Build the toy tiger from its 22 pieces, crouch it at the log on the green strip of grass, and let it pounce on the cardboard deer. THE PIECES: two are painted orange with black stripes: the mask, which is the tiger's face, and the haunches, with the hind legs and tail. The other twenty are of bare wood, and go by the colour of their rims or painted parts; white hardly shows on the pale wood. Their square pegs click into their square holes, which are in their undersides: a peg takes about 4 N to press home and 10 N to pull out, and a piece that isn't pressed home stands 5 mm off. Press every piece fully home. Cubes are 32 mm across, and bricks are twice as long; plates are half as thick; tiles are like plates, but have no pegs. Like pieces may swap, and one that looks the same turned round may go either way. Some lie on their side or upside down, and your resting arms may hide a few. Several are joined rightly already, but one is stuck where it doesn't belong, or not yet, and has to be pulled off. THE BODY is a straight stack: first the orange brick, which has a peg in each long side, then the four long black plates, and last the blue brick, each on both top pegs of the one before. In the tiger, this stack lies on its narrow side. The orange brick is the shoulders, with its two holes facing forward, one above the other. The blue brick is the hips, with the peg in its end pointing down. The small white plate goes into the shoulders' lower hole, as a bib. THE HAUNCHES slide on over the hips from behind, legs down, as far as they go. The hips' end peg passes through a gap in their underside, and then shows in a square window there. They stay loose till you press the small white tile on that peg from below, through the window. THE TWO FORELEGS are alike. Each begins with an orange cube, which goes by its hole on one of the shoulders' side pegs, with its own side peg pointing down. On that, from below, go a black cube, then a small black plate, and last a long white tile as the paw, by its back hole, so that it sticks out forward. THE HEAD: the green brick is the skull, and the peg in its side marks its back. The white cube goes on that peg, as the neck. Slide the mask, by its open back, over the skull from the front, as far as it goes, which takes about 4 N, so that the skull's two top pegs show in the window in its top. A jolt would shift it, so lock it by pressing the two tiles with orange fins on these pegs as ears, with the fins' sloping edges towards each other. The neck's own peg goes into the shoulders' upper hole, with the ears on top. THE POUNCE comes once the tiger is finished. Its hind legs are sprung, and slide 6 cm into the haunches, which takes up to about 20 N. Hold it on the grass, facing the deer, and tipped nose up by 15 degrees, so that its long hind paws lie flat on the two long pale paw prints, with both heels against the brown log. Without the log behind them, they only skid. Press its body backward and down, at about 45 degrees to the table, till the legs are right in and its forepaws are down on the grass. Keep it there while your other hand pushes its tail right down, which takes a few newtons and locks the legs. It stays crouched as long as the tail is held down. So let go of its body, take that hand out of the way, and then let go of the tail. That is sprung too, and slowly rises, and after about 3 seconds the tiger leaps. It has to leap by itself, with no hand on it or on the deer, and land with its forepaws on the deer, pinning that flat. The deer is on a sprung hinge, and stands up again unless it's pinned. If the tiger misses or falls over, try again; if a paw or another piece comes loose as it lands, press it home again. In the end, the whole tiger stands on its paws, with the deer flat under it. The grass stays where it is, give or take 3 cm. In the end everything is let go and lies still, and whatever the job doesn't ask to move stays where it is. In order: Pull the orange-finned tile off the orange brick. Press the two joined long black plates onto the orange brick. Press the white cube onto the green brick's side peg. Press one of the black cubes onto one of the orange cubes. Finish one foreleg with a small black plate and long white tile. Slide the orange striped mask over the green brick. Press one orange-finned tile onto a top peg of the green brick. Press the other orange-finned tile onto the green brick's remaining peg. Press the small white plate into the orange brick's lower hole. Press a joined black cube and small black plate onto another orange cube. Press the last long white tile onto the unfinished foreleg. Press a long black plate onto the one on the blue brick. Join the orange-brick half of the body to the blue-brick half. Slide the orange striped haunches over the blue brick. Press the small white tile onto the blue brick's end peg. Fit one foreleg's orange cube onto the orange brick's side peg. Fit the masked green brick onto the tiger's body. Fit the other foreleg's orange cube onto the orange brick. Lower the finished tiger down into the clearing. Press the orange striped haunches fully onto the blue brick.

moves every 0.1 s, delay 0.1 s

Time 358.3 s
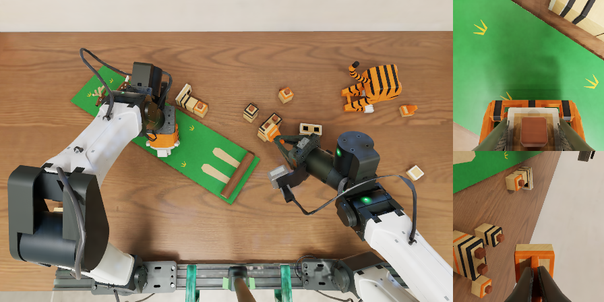C571 R528654309436541565465409523005 L457682329500595531600500499031

L498528477489500501490
L498530473487500501490
L497535467485500501490
L497540462483500502490
L497539463483500502490
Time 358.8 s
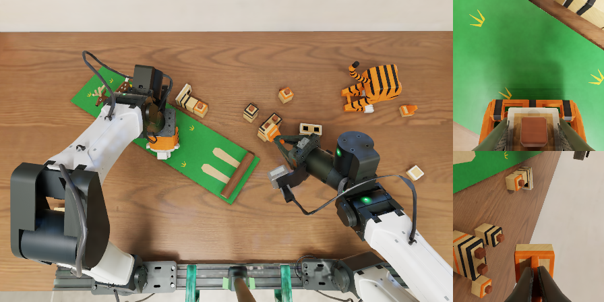C571 R528654309436541565465409523005 L457683328500595530600501499031

L497539464483500502490
L497529475488500502490
L497519486493500501490
L498511494497500501490
L498502501500500501490
L498499503501500501490
L499497505502500501490
L499497505
L499497505
L499497504
